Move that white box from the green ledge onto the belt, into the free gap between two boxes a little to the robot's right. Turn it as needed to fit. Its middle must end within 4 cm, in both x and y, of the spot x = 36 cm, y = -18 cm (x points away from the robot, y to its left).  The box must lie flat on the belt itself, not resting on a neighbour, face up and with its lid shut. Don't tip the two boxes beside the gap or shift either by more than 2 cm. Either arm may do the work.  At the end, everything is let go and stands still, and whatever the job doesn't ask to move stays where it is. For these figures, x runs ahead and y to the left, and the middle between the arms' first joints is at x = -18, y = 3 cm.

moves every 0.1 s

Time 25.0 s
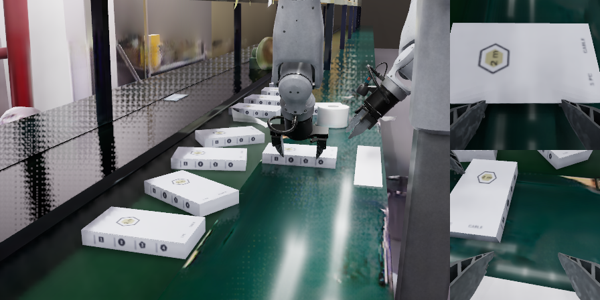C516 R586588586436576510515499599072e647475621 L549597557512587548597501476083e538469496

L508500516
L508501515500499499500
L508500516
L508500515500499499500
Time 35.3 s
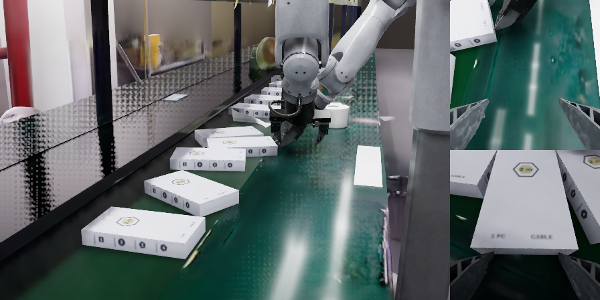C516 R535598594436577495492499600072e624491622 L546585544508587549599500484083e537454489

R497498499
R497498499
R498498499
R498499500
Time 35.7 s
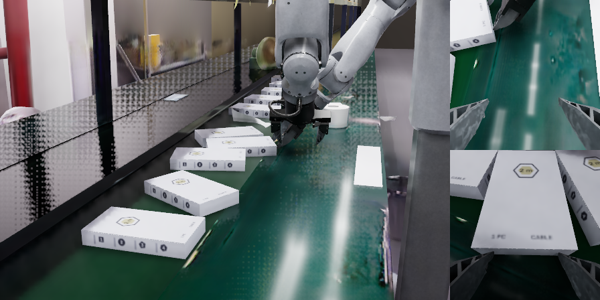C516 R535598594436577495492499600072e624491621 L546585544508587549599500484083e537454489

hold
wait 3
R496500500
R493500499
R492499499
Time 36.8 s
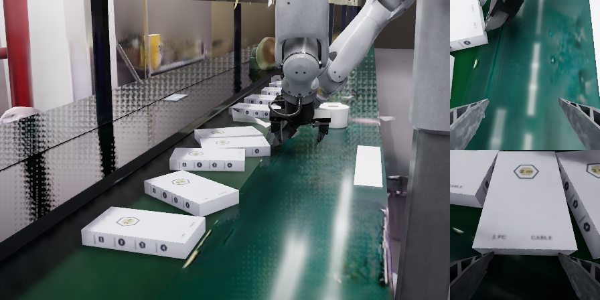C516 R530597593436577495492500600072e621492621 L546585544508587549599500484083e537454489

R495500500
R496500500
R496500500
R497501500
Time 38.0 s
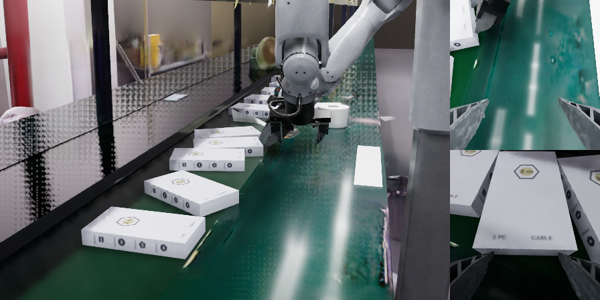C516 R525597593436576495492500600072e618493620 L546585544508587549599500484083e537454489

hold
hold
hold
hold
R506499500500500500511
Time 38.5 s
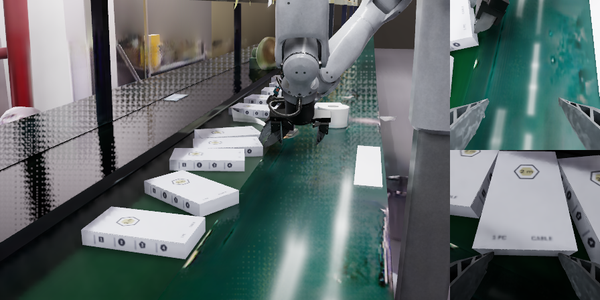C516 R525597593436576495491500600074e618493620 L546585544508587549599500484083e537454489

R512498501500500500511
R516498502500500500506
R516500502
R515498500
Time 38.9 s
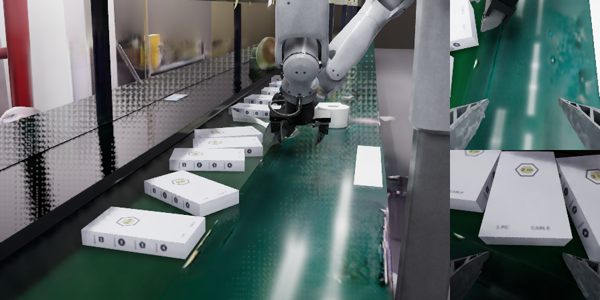C516 R529596593435576495491500600082e621491621 L546585544508587549599500484083e537454489

R515495500
R515494500
R515493501
R515493500
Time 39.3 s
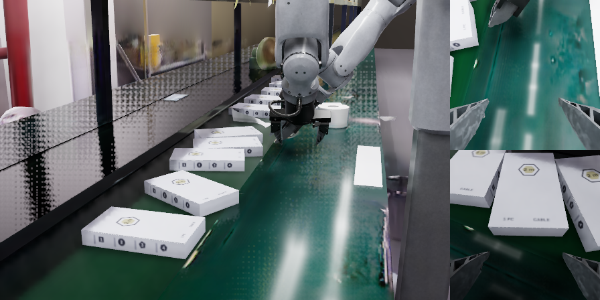C516 R534593593435576494491500600082e626489622 L546585544508587549599500484083e537454489

R515492500
R510496500
R509495501
R510491500
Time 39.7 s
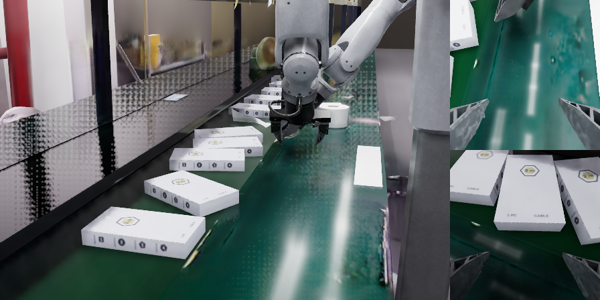C516 R538590593435576494491500600082e630486623 L546585544508587549599500484083e537454489

R511489499
R511489499
R511489500
R510489500
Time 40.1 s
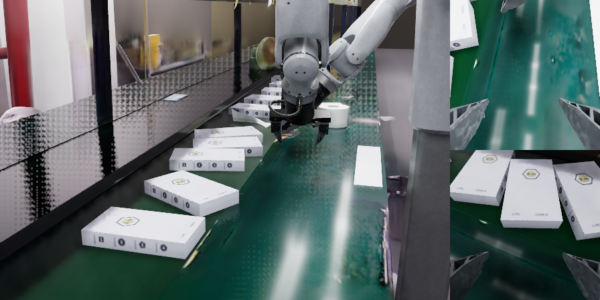C516 R542585592436576494491500600082e634483623 L546585544508587549599500484083e537454489

R509488500
R508487499
R507487500
R505492500
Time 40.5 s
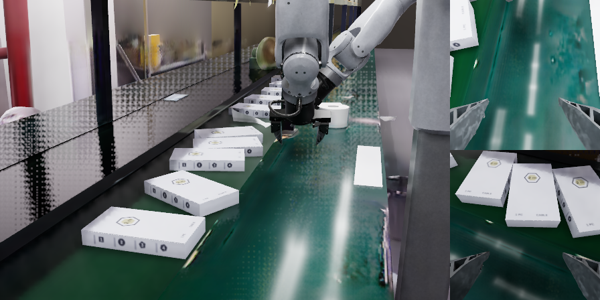C516 R544580591436576494491500600082e638480623 L546585544508587549599500484083e537454489

R502497501
hold
hold
hold
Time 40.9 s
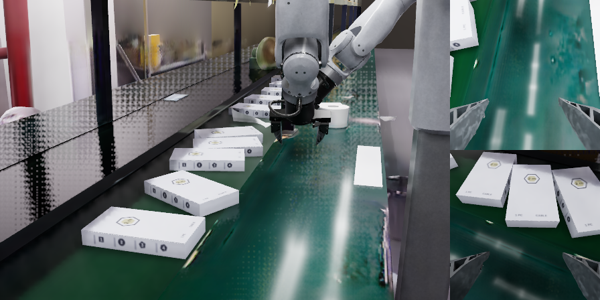C516 R545580591436576495491500600082e639479622 L546585544508587549599500484083e537454489

hold
hold
hold
hold
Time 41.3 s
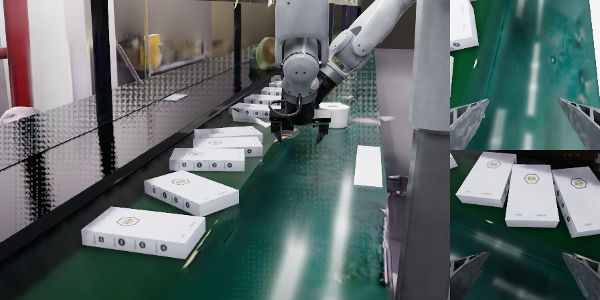C516 R545580592436576495491500600082e639479622 L546585544508587549599500484083e537454489

hold
hold
hold
hold
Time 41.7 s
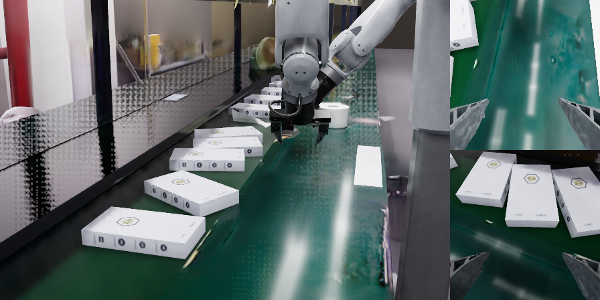C516 R545580592436576495491500600082e639479622 L546585544508587549599500484083e537454489

done
